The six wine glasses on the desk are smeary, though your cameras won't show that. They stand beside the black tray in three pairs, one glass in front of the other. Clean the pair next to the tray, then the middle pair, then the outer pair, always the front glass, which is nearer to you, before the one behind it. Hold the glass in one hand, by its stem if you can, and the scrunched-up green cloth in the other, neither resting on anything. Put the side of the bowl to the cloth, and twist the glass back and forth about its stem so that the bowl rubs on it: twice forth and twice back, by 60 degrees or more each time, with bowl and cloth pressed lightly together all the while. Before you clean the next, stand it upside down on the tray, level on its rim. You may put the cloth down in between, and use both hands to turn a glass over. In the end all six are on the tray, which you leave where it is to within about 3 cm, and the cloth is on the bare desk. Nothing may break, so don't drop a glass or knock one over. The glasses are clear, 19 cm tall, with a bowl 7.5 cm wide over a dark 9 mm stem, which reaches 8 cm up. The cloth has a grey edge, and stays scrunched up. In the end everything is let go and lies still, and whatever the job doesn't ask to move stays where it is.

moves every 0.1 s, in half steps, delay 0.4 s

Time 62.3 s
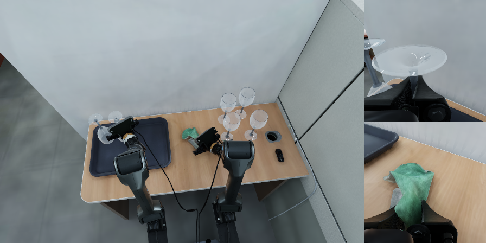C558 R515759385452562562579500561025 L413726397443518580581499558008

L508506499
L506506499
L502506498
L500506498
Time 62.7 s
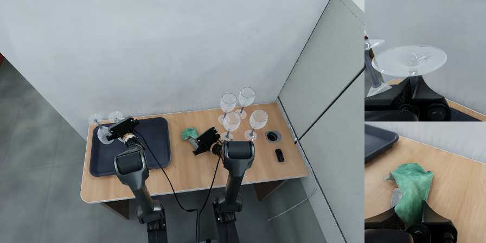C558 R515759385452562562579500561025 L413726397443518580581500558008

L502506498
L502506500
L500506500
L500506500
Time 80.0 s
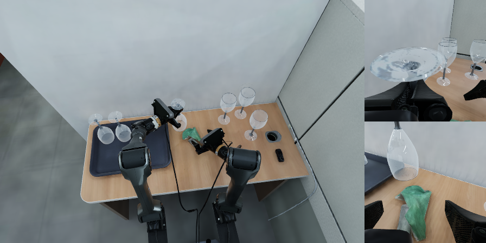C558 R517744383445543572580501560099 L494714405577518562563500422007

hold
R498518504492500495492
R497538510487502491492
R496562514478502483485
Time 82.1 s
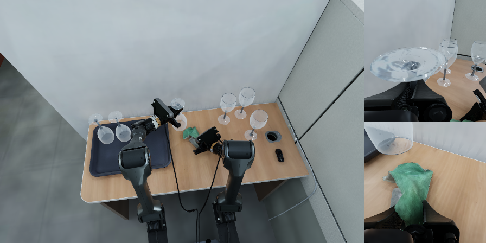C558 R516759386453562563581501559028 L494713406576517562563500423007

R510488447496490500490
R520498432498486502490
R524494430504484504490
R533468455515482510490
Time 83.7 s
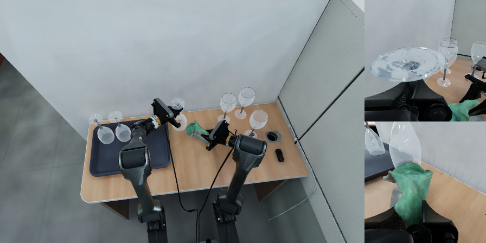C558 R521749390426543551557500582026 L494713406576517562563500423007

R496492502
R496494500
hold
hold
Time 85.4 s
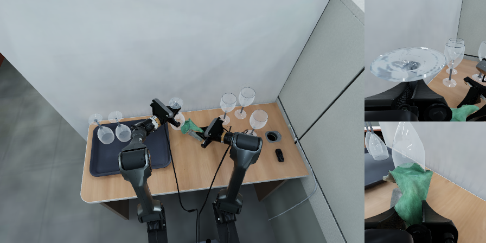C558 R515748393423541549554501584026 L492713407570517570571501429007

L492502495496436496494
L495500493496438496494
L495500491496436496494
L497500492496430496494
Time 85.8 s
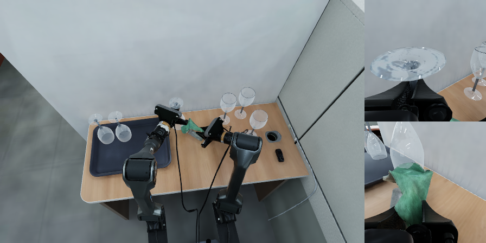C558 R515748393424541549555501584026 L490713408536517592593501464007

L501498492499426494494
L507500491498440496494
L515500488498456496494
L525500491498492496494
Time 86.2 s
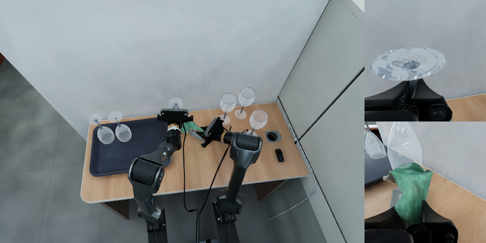C558 R515749394424542550555501583026 L488713408499518598600500501007

L533500496500520498494
L542500499500554498494
L550502499500578498494
L553504496500586500494
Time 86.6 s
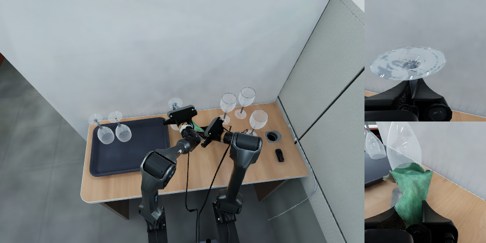C558 R515749394424542550555501583026 L486713407465518592593500536007

L551504492498586502494
L548506487498580502494
L542508484496576502494
L538512480494576503494
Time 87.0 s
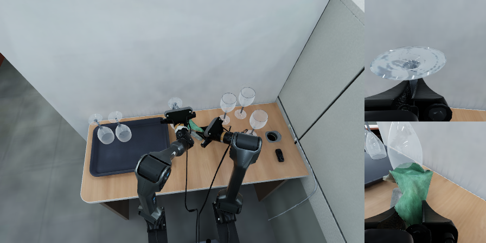C558 R515749394424542550555501584026 L487712408485516598599499515007

L537514478492578503494
L535514478494584503494
L531512477494588503494
L523510478496574502494
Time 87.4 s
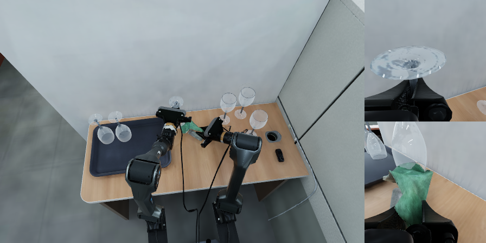C558 R515748393423542549554501584026 L490711409525514596597500475007

L515508477496558502494
L510508483494522499494
L507508489494494497493
L500506496494460495493
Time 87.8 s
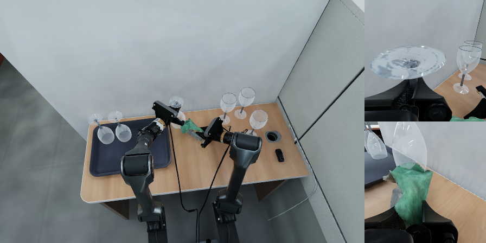C558 R515748393423541549554501584026 L492712408562516577578502437007

L496506500494436495493
L494504499494426495493
L494504499496426496493
L494502497496432496493
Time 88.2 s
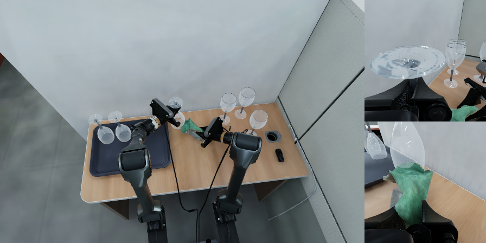C558 R515748393423541549555501584026 L491713407569516571571502430007

L494502495496436496493
L495500493496436496493
L495502491496436496493
L499500490496430496493
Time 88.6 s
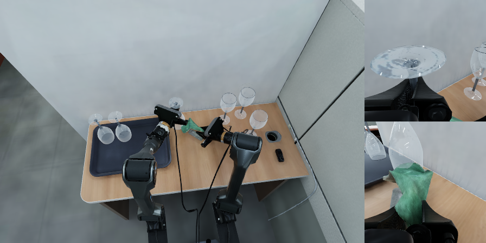C558 R515748394424541550555501583026 L490713408536517592593501464007

L501500492498426496493
L509500491498440496493
L515500488498456496493
L523500492498490496493
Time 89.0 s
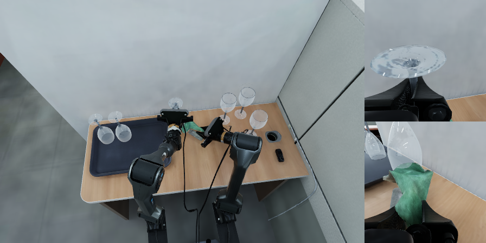C558 R515748394424541550555501583026 L488713408504518598600500496007

L531500495500520498493
L542500499500554500493
L548500499500578500493
L549500497500586500493
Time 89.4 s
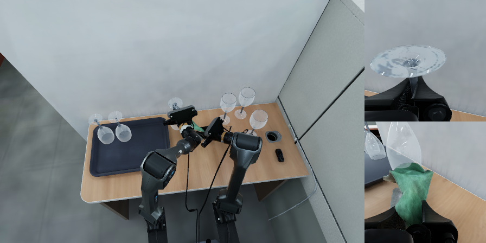C558 R515748394424541550555501583026 L486713407465518592593499536007

L547502493500586502493
L543504489498580502493
L540506484496574502493
L536510480496576504493
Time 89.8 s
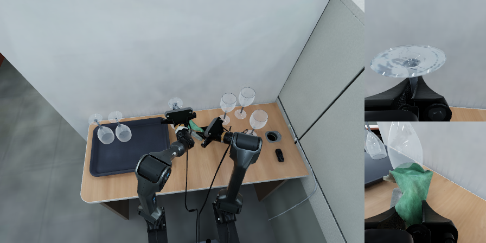C558 R515749393424542549555501584026 L487713407486516598599499515007

L535512478494578503493
L533512477494584503493
L530510479496588504493
R517498492 L522508480496574502493
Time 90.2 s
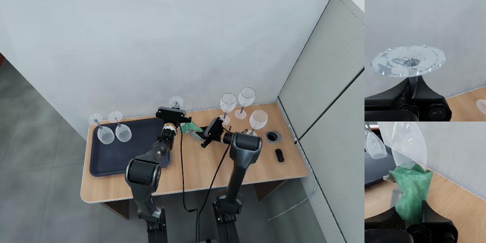C558 R515749393423542549554501584026 L490712408525514596597500475007

R532500479 L514508479496558502493
R528500479 L510508481494534499493
R518502482 L507506487496518500493
R506500487 L505504492498506502493
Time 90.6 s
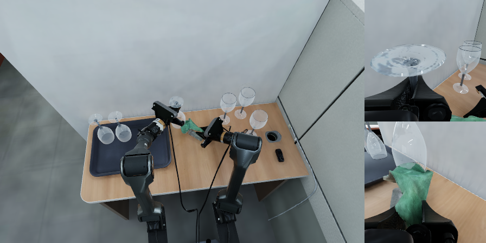C558 R515749393424542549554501584026 L491712408562516577578502437008

R501500488 L500504496
R501500490
R501500490
R501500492
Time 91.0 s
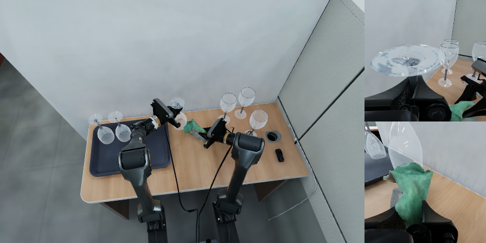C558 R518748392424541550556502583026 L493713405576517563564500423008

R501500494
hold
hold
hold
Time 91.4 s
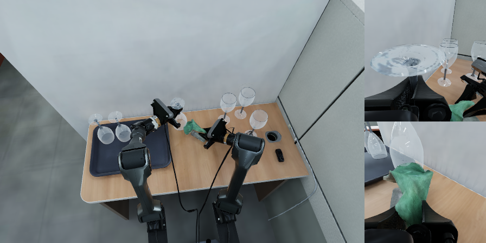C558 R518748391424541550555502583026 L494713405576517563564500423008

hold
L481494512500496498493
L463488522502492498493
R499510506498508496490 L449490521504472496493
R497518512495518489490 L446496512507454495493
R501536512488532481490 L430512498502434498493
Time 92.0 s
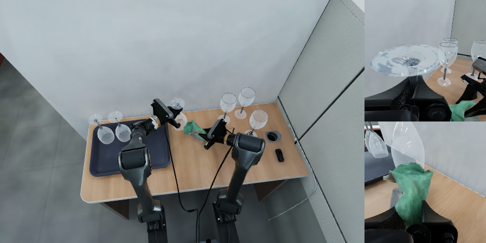C558 R518748391423541549555501584025 L493713405576517563564500423008

R505550513483542474490 L415522489500424502493
R510552503481540474490 L395522486498420504493
R514546498480534478490 L381516487500418504493
R515536494484524484490 L366502491502418502493
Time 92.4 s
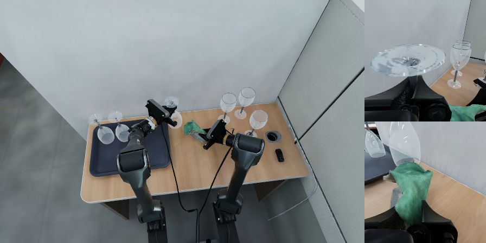C558 R518749391427544552559501581025 L485712407564515575576499435008

R511528491487518487490 L358492492502420502493
R507518495491510491490 L360496489500424500493
R504512496495506493490 L367502481496428498493
R504508500 L398524479494442497493
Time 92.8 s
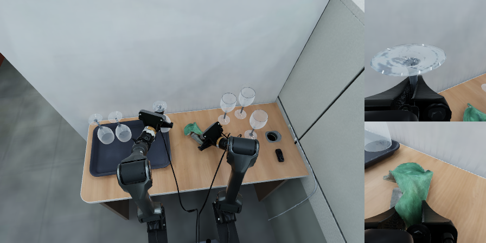C558 R519756391444557560573500568025 L468716405525517595597500475008

R502506500 L426540478492458497493
R502506500 L463552486496478500493
R502506500 L489558495498492502493
R500504500 L504546498
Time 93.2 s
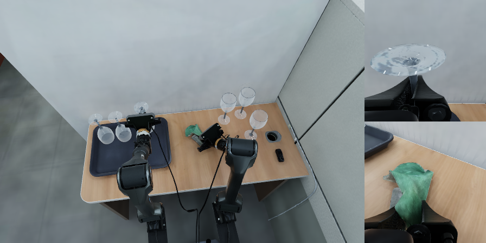C558 R520759390449562560576499565025 L445716403483517597598500518008

L508534501
L510516501
L510506503
L512506501
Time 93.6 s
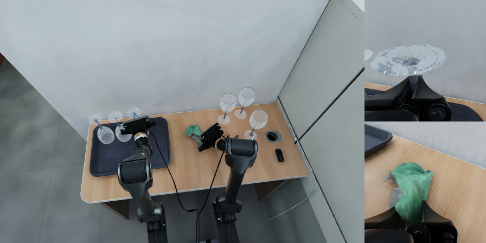C558 R520759390450562561577499564025 L437724400469522592595499532008

L512506501
L512506501
L512506501
L512506501
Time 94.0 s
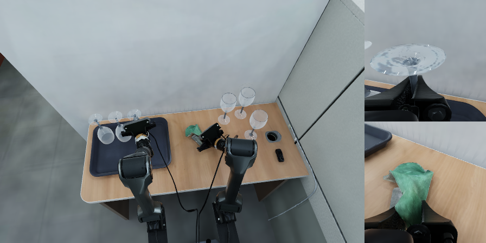C558 R520759390451562561577499564025 L437726400468520592594499533008

L508506501
L504504500
L502504500
L502504500
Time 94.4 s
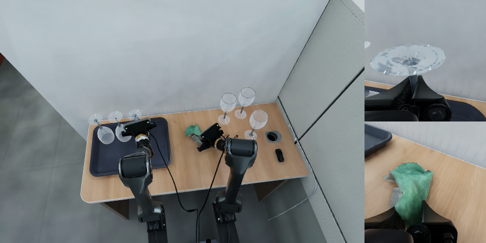C558 R520759390451562561577499564025 L437726400468520593594499533008

L500504500
hold
hold
hold
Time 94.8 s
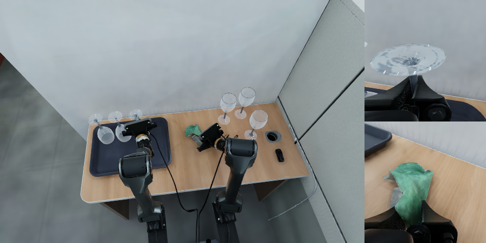C558 R520759390451562561577499564025 L438726401469519593595500532008

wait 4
R502500500500500500540 L500502498500500500540
R502500500500500500540 L500502498500500500540
R502500500500500502540 L502502498500500500539
R498496500502500502540 L500500496500500502519
R496472500509498509532 L509494477500500502506
R498452498516498516518 L515488455
R504418496530502523505 L527478435505500492500
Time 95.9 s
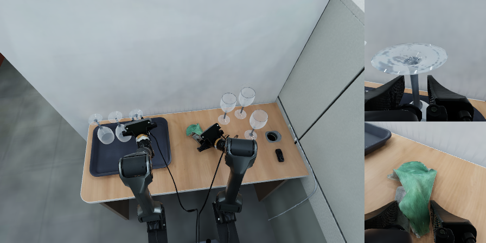C558 R520760390452563560577498564060 L438727401469519593595499531043

R508392499539506526500 L535470423510498485500
R522396521538522518500 L549468443520496460500
R533412544535540510500 L558468466529496437500
R550434554526556505500 L566466483535496419500
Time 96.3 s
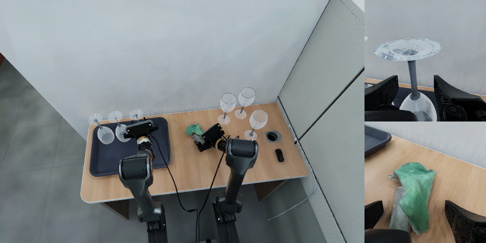C558 R521757389450560562578499563099 L441727396471521593595499530055

R559446553520566502500 L568464487536496409500
R570450542514570502500 L568464485533496405500
R577448533512570503500 L564466483531496403500
R580434523513568506500 L563470479529498403500
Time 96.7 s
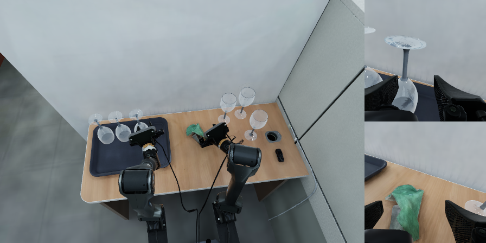C558 R525744393456544578586496551099 L451724388476520595592474529055

R578420519515566506500 L561472477527498402500
R569408516519560506500 L557472472523500402500
R563404513519554508500 L555472472521500402500
R547420507517540510500 L552474469517500401500
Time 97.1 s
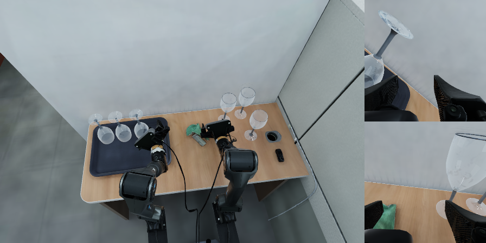C558 R533738400484539591598493520099 L462721387483516597570432523055

R534436504513530507500 L552476467515502401500
R516458502510516505500 L544478467512502407500
R508470501506508501500 L540480468512502413500
R504476502506502501500 L527482473507500432500
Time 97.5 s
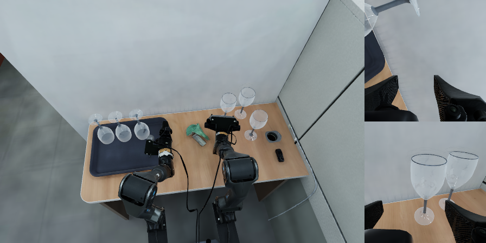C558 R546726402517532593598496483099 L475717382492512599516402513055

R500478504506502499500 L516484480506500448500
R499478506506500499500 L501488488505498472500
R501476506506500499500 L495490493506496487500
R502480504506502499500 L492490495504496496500
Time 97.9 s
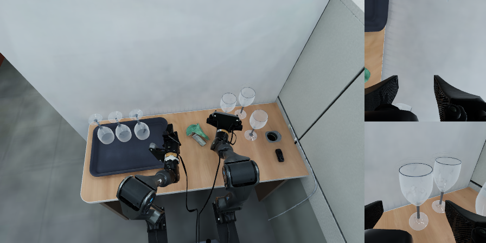C558 R549722402525531592596500473099 L484716378499509600470405509055

R502486502 L492490497
R502494500 L492492497
R502494500 L492492499
R502494500 L492494499
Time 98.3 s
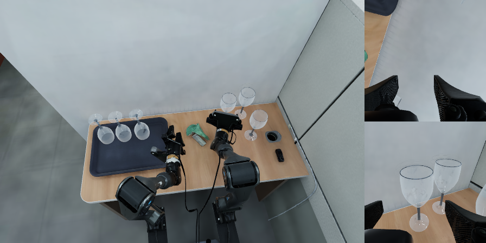C558 R548721402525530592596500473099 L487714376502508600450414508055

L494494499
L496496500
hold
hold
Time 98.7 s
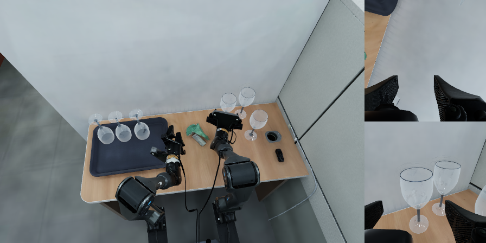C558 R549720402526529592596500473099 L486714376501507600449414507055

hold
hold
R505504525
R513508550
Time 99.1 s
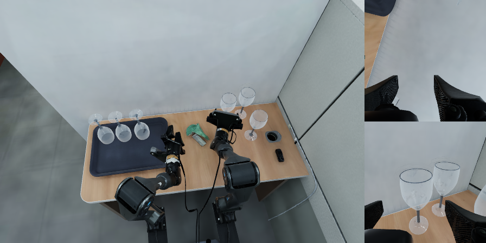C558 R549719402526528592596500473099 L486713376500507600450414506055

R522518579
R528532594
R523536581
R518538560494496501500
R511530531494496501500
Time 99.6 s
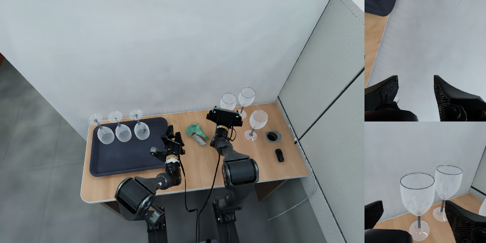C558 R549718407526526593596500473099 L486713376500507600450414506055

R506524515494498503500
R502522504494500503500
R502520500494500503500
R502522500494500503500
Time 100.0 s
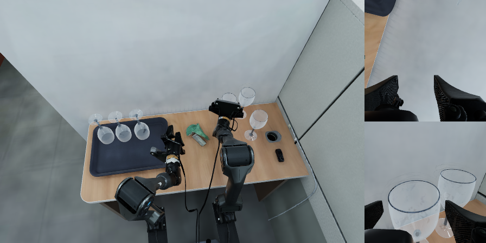C558 R553721419527526593596499473099 L486713376500507600450414506055

R502520500494500503500
R502518498
R502510498
R502504500
